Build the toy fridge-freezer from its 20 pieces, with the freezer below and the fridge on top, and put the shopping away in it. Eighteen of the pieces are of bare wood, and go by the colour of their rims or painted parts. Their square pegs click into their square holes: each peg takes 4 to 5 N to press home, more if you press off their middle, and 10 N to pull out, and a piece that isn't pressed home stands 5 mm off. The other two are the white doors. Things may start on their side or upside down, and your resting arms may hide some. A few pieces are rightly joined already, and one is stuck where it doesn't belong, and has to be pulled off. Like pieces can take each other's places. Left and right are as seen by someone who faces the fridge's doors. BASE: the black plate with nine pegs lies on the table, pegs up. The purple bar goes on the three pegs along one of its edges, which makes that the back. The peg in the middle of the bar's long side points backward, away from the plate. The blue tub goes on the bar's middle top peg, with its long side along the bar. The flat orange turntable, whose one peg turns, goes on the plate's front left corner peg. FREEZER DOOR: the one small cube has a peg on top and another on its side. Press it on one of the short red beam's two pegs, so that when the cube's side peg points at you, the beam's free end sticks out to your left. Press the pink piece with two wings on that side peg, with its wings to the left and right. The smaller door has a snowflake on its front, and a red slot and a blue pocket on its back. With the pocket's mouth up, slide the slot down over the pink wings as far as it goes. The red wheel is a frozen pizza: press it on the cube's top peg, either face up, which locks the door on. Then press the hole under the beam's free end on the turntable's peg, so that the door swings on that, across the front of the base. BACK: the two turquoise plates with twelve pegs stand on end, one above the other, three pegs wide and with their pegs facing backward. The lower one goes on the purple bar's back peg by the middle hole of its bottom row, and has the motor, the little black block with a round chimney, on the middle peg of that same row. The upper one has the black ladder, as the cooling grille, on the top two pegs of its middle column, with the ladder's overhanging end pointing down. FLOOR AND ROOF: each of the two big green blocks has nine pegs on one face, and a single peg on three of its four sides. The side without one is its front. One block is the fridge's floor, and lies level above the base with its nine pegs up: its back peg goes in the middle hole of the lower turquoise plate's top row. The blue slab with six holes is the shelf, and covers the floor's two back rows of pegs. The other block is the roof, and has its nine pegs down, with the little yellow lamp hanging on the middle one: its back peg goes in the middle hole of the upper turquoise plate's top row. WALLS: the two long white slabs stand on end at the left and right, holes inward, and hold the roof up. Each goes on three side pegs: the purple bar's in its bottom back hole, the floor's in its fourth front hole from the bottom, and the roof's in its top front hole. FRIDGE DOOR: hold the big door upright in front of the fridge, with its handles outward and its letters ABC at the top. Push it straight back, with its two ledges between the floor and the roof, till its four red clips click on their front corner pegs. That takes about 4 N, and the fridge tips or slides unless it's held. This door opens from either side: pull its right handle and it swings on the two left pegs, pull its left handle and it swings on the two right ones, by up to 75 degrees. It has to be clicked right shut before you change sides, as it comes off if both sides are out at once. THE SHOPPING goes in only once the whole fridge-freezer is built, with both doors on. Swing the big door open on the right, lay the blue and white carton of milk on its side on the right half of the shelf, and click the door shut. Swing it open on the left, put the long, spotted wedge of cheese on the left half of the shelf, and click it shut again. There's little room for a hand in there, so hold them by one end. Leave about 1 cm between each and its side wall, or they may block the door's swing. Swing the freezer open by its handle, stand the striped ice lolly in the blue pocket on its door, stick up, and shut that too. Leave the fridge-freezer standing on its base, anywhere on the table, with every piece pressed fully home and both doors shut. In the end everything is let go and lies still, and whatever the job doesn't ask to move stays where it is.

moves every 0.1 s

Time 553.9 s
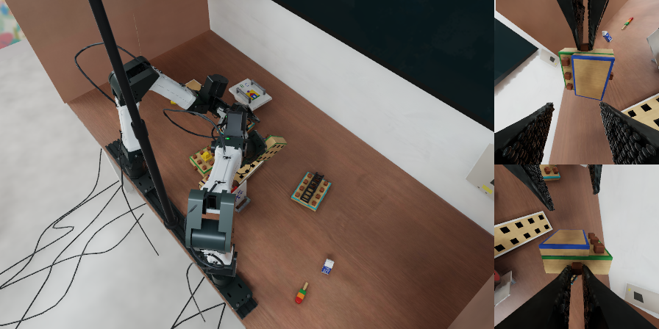C554 R512719426548571552571434525013 L503724450582521447451574454067

R495501498501525513490 L457501490486496515500
R494503499500525513490 L458503491486496515500
R493503499500525513490 L459504491487496514500
R493503500501525513490 L458505490487496513500
